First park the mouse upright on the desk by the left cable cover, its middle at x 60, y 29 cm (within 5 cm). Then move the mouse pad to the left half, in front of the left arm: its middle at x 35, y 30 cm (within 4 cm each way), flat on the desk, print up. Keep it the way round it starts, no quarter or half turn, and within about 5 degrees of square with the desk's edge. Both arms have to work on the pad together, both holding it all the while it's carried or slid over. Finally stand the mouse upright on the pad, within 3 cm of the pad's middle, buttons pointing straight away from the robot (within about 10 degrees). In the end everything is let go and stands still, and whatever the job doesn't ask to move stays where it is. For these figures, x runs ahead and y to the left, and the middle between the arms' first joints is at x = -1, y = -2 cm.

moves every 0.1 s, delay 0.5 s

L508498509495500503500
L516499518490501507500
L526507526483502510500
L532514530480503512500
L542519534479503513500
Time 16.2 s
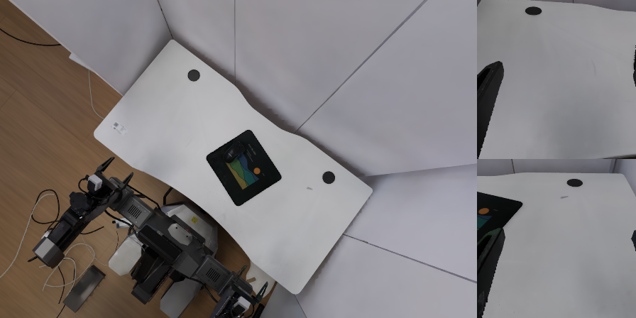C584 R522786170560511579580501440092 L393787272561513578579495439092

L552523538478504514500
L567530537478506516495
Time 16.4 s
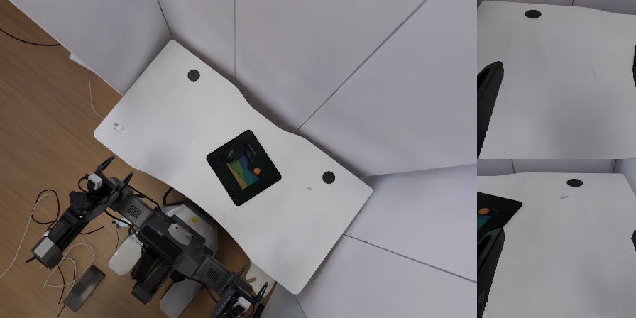C584 R522786170560511579580501440092 L394785274561514578579494439092

L577537538478506517495
L587544536479506517500
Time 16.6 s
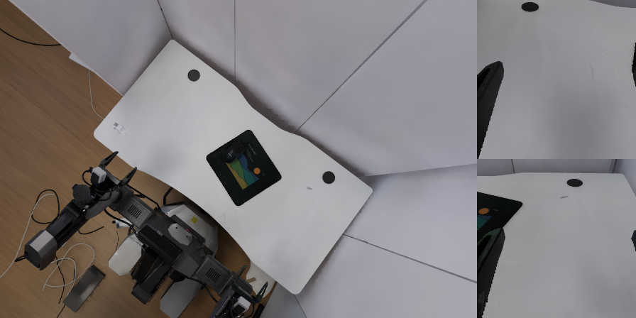C584 R522786170560511579580501440092 L398784278561522576579493439092

L594550533481506518500
L599556527483506518500
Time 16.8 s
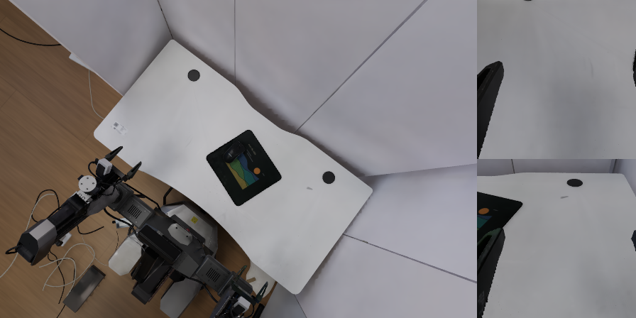C584 R522786170560511579580501440092 L403785283560530574579491439092

L603560522484506518500
L603564514486506517500
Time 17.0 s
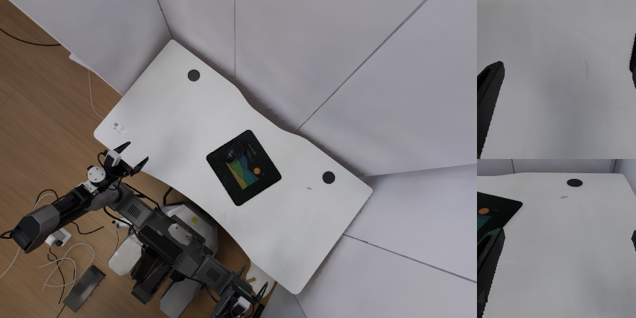C584 R522786170560511579580501440092 L410786288560538570578489438090

L601566507488506517500
L597566498490506516500
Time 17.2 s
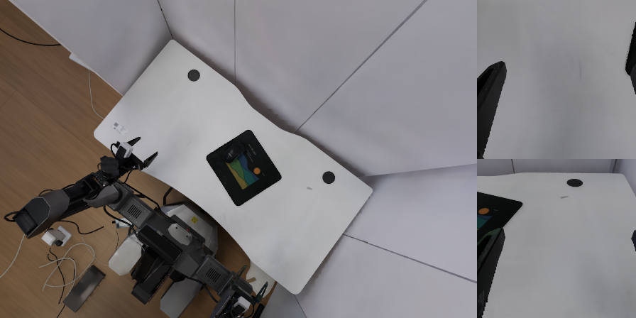C584 R522786170560511579580501440092 L419788293560546565577488438088

L591563492492506515500
L582559485494506514500
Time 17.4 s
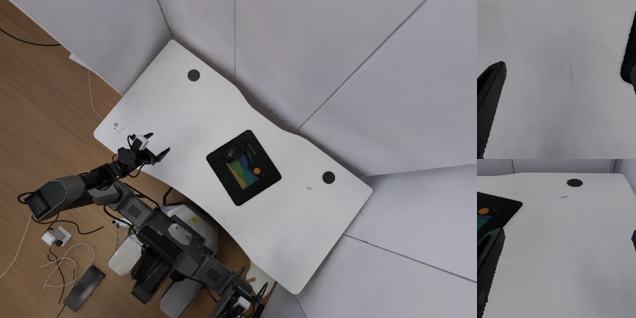C584 R522786170560511579580501440092 L431792297558554561577488437088

L572553481495506512500
L561545477496505511495
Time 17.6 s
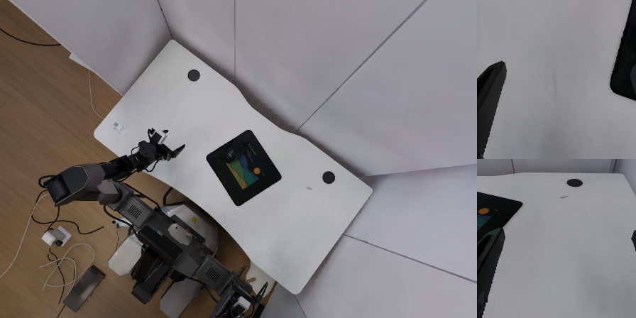C584 R522786170560511579580501440092 L445797301556560557576489437088

L555539476497504510495
L542531477498504508500
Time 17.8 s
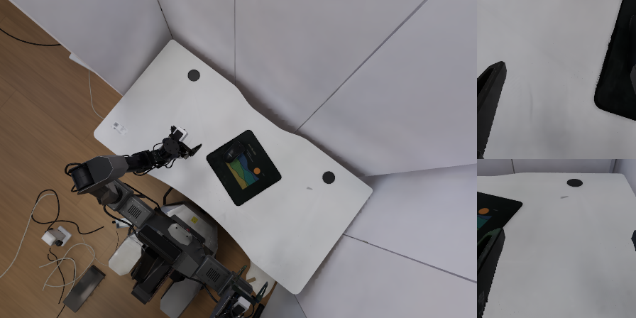C584 R522786170560511579580501440092 L462805302553566553576491435088

L530526480499503506500
L513519488500502505500
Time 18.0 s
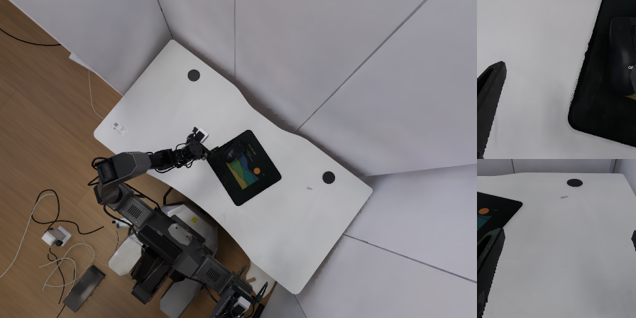C584 R522786170560511579580501440092 L477812300550571549574493433088

L504513493500501503500
L498509497
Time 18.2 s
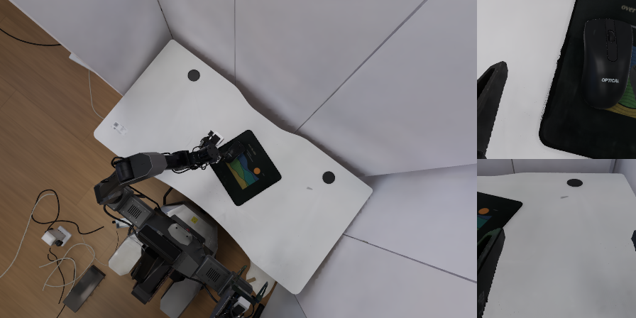C584 R522786170560511579580501440092 L489818297548575547573496432085

L498506499
L498505498
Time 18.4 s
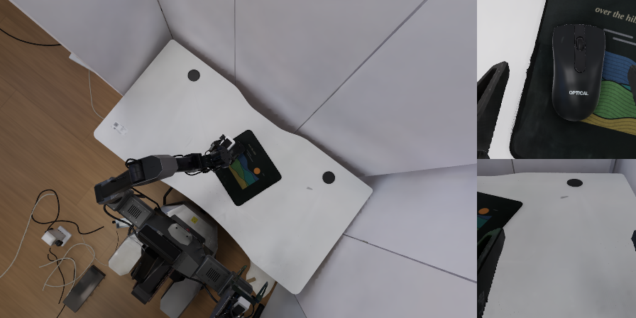C584 R522786170560511579580501440092 L497821293546576545572497431084

L498505498
L498505498
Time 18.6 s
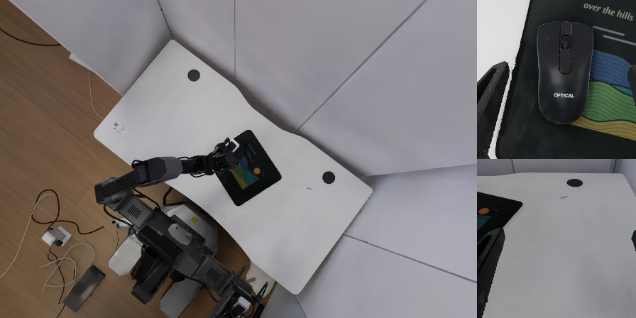C584 R522786170560511579580501440092 L500824292545577545571498430084

L498503499
hold
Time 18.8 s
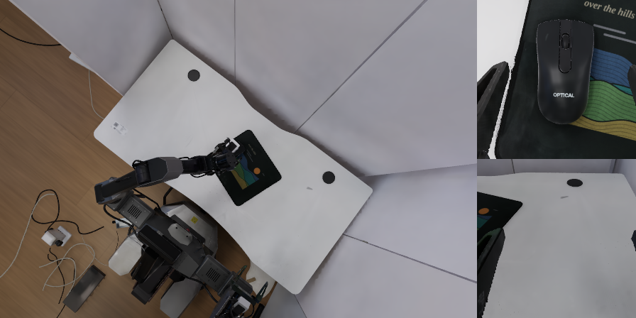C584 R522786170560511579580501440092 L500824292545577545571499430084

hold
hold
L500510501
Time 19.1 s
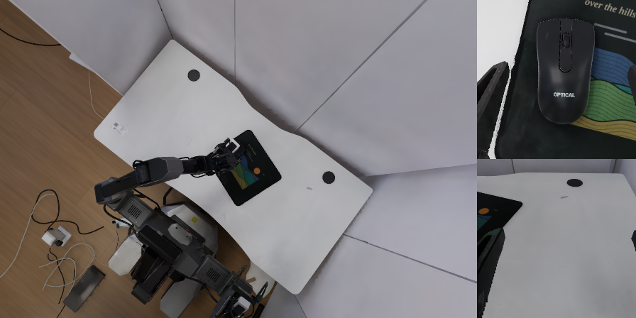C584 R522786170560511579580501440092 L500825291545578545571499430084

L501521501
L500533502499501501500
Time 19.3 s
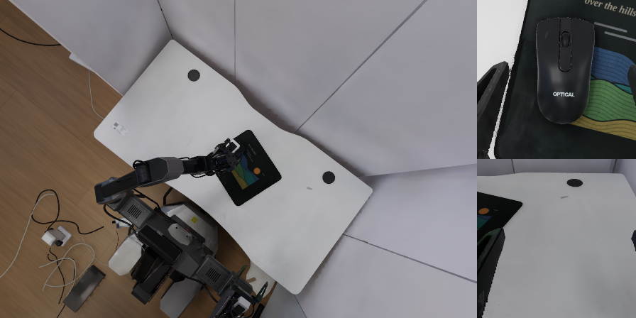C584 R522786170560511579580501440092 L500825291544578545571499430084

L499541502
L498534502
L498525502
L499514501500501500460
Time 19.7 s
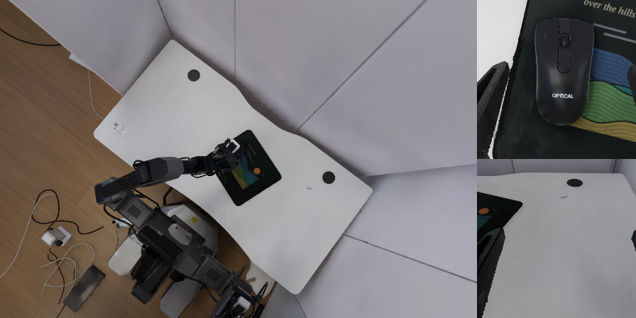C584 R522786170560511579580501440092 L500826291545577545571499430084

L500507502500500500460
L499504501500500500460
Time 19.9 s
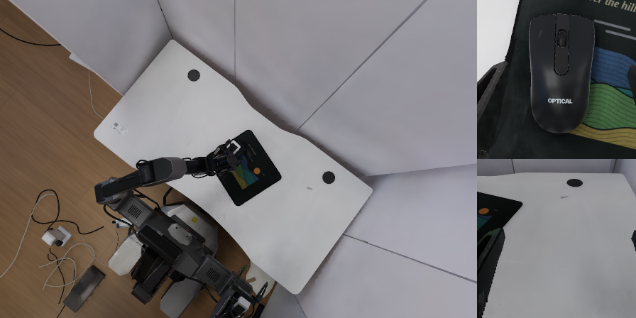C584 R522786170560511579580501440092 L501830291546577545571499430084

L500503501500500500460
L500503501500500500460
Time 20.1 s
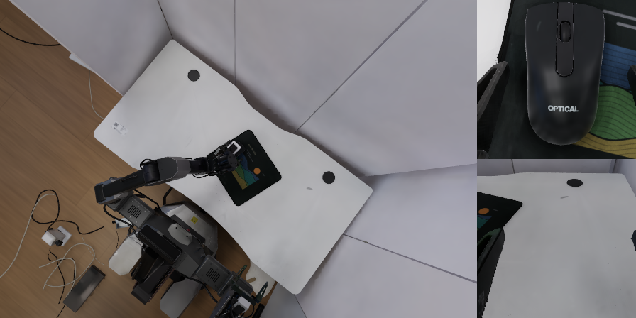C584 R522786170560511579580501440092 L500838291545578544571499430084

L500503501499500500460
L500494500
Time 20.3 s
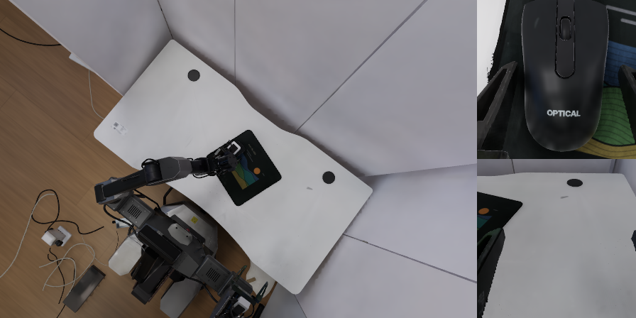C584 R522786170560511579580501440092 L500840292545578544571499429064

L499485500
L498479499
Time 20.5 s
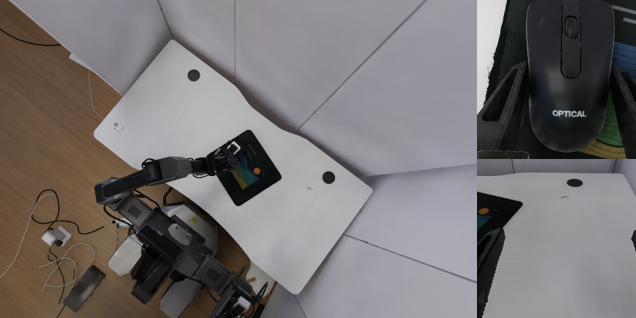C584 R522786170560511579580501440092 L500840292545578544571500429057

L500474500
L503478501
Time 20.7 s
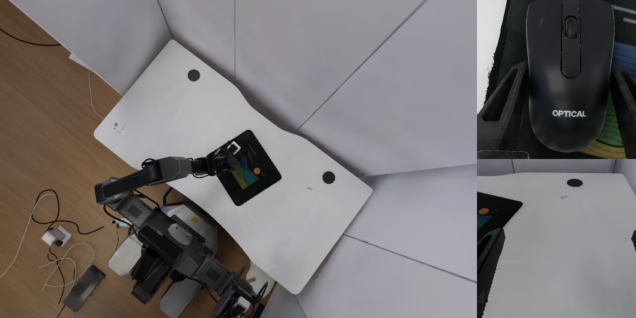C584 R522786170560511579580501440092 L500840292545578544571500429057

L505484502501500497490
L503490501
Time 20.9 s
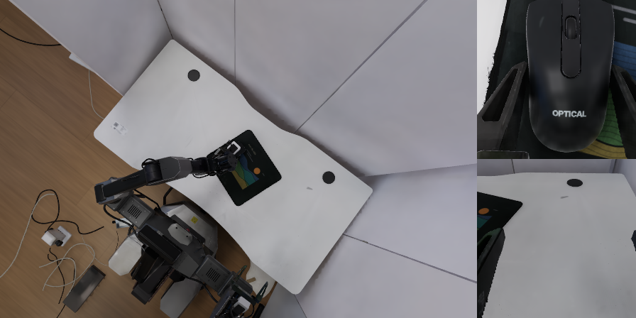C584 R522786170560511579580501440092 L500840292544578544571500429057

L502492501
L502492501
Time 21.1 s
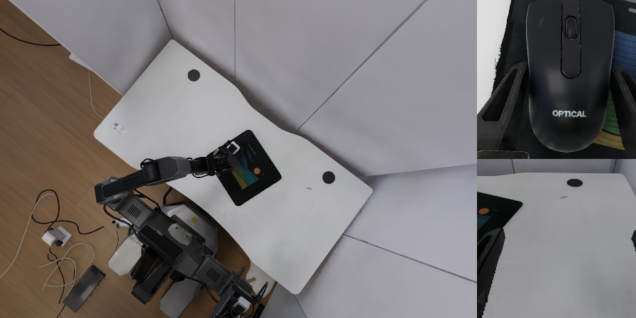C584 R522786170560511579580501440092 L498838291542580543571501429057

L502492501
L502494501
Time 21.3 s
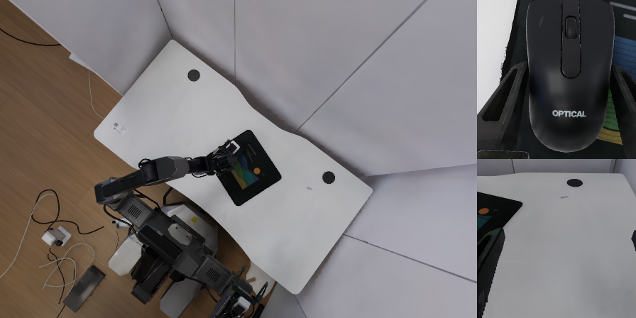C584 R522786170560511579580501440092 L498836291543579543571501429057

L502496500
L501498500
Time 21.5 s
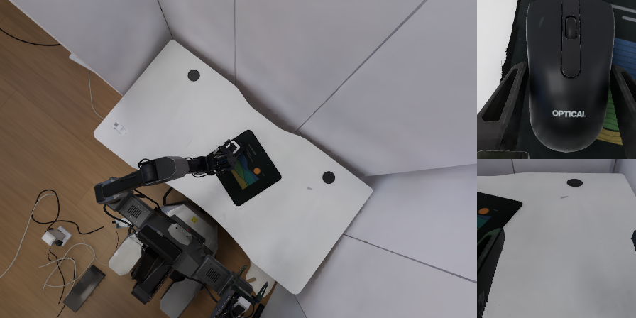C584 R522786170560511579580501440092 L499835291543579543571501429057

hold
hold
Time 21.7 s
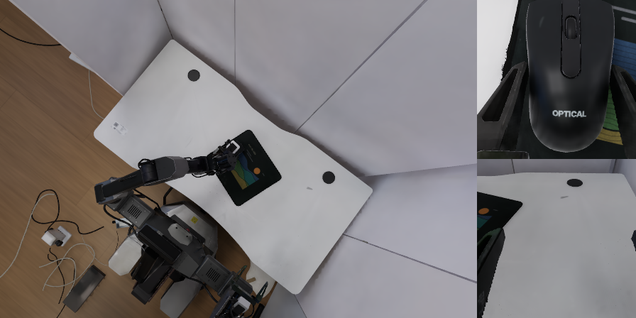C584 R522786170560511579580501440092 L499835292543579544571500429057

hold
hold
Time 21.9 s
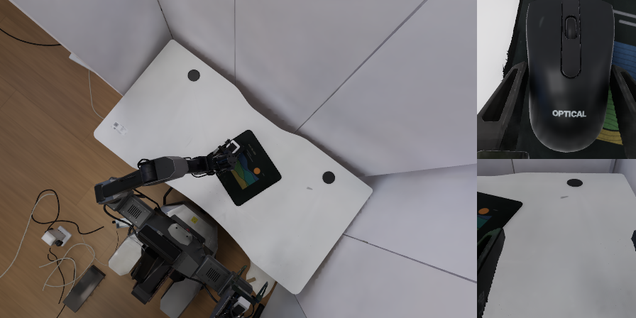C584 R522786170560511579580501440092 L499834292544579544571500429057

L495500512
L489500525500499500490
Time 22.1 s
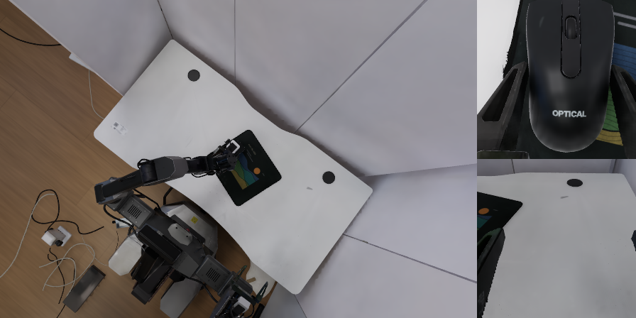C584 R522786170560511579580501440092 L499834292544579544571500429057

L480500546500496499490
L473501560500495500490
L469501568500494500490
L469500570500494500490
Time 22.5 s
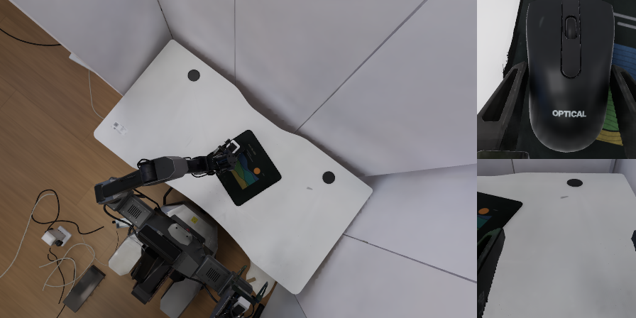C584 R522786170560511579580501440092 L499833292544579543570500429057

L468501570501494500490
L468502571501494500490
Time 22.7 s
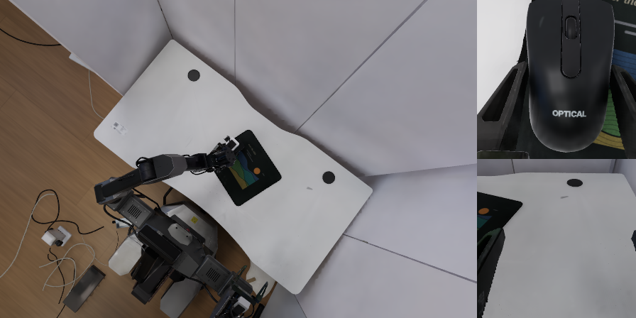C584 R522786170560511579580501440092 L498833297545578543570499429057

L468504570500494500490
L467506569499494501490
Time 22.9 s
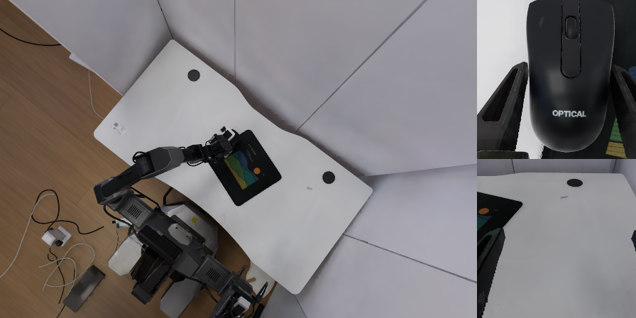C584 R522786170560511579580501440092 L493833308544578544571499430057

L466509567499495501490
L468510565500495501490
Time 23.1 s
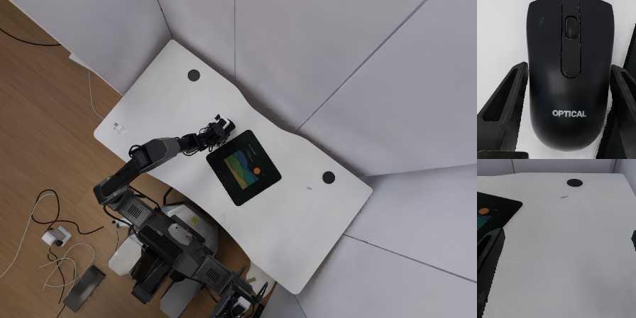C584 R522786170560511579580501440092 L487833320542579545573500432057

L474519549499495501490
L482527532499496501490
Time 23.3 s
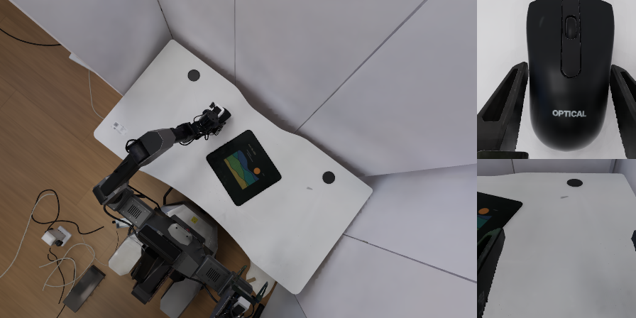C584 R522786170560511579580501440092 L482832333542578547575500434057

L490532512
L496530502
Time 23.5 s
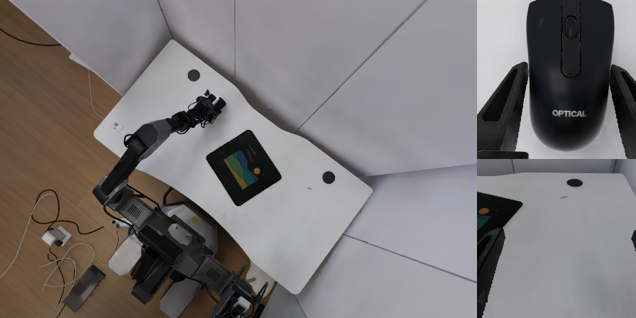C584 R522786170560511579580501440092 L477832345541578548576500436057

L499519499499501500520
L499510499499501500520
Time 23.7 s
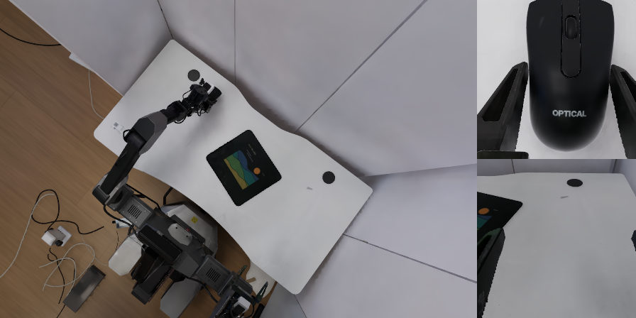C584 R522786170560511579580501440092 L471832357540577550578500438057

L499506499499500501518
L499506498
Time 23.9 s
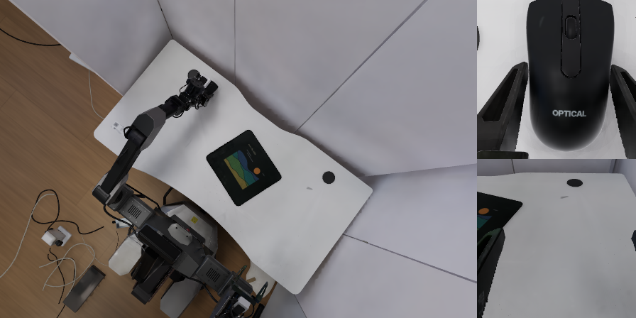C584 R522786170560511579580501440092 L469834362538577551580500440057

L499506498
L498506498
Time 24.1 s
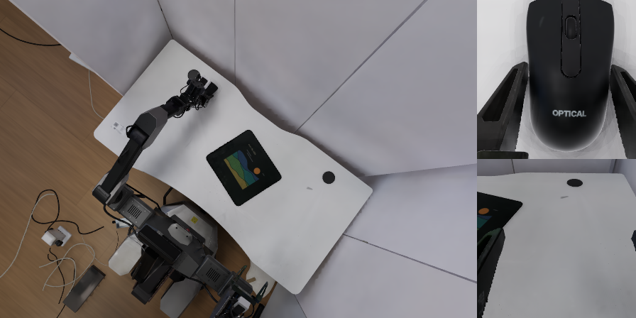C584 R522786170560511579580501440092 L468840363538578550580500440057

L498505499
L499504499
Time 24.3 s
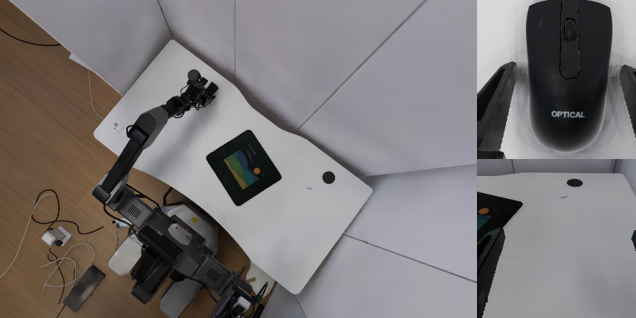C584 R522786170560511579580501440092 L469840363539577551580500440074

L500503499
L500502499
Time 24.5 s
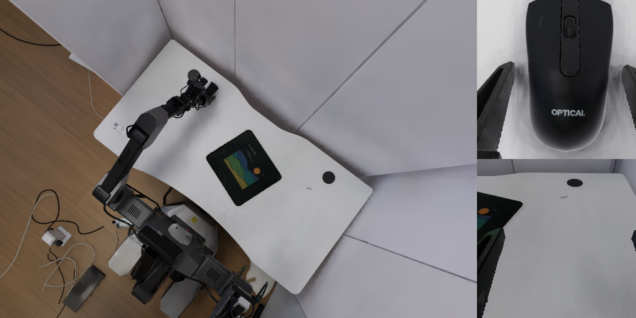C584 R522786170560511579580501440092 L469840363538578550580500440076

hold
hold
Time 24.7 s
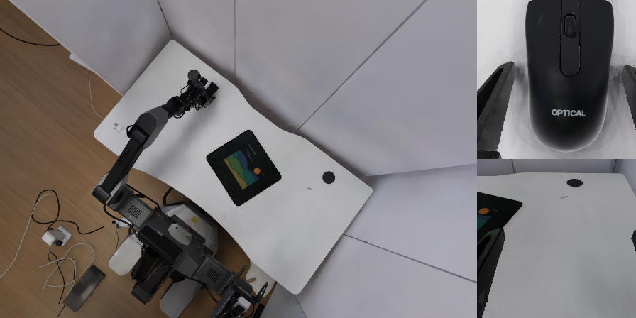C584 R522786170560511579580501440092 L468841363538578550580500440076

hold
R504502510494498503495 L497492497
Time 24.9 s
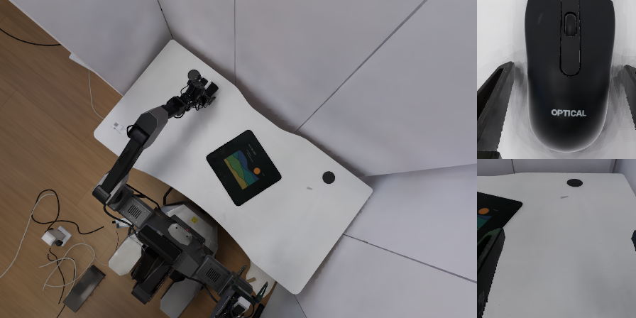C584 R522786170560511579580501440092 L468841363538578550580500440076

R508504519489496506495 L495484495
R510512531482491508489 L496471488501501499500
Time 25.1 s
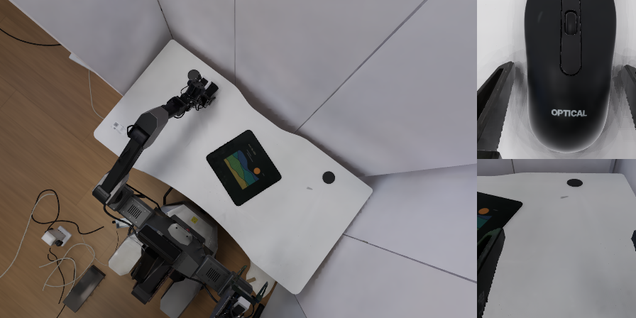C584 R522786170560511579580501440092 L468841363538578550580500440076

R509517538479487508491 L498461482
R504524545478483508488 L505466470501504498495
R500527549478480506492 L514474461502507498495
R492533553479476505488 L520488453501509499491
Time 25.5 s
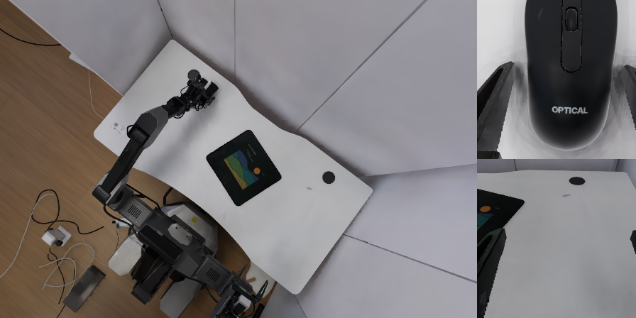C584 R523786172558516580581500441090 L468841362537579549580500440076

R489536554480475505491 L522496449500509500493
R484540553482475504489 L523500448500509500490
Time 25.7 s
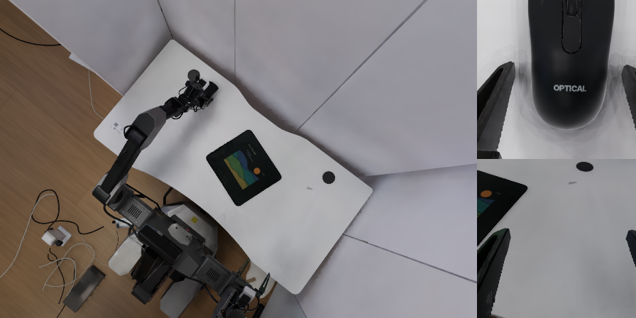C584 R525788179552528581585496447082 L466838359537579548580500440076

R482540551484475503493 L523500448500509499493
R476543548486475503491 L523500448500509499491
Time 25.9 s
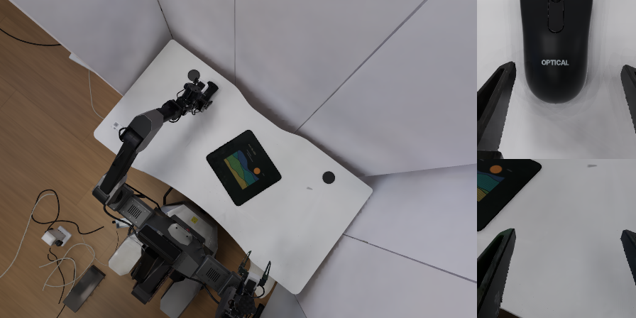C584 R525792188541541582591493458075 L466833354538579548578500438073

R474543546488476503494 L523501448500509499494
R471545543490477502492 L523501448500510499491
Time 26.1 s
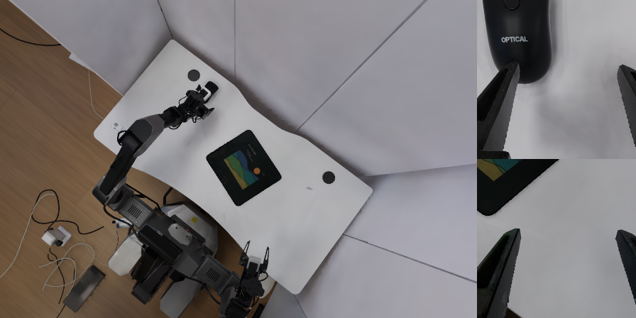C584 R524798198526553581596491475067 L470832345540579546575500433068

R470545541491477502495 L522502448500510500493
R468544536492478502493 L520501453500508500492
